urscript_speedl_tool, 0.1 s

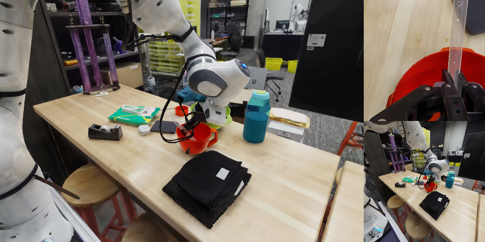R 5 415 693, -49 81 32, 54 -1 84, 10. Camera 482, -1 47 88, 100 2 0

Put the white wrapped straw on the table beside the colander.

speedl(in_tool([0.086, 0.007, -0.063, -0.02, -0.43, -0.04]), a=5)
rq_move(229)
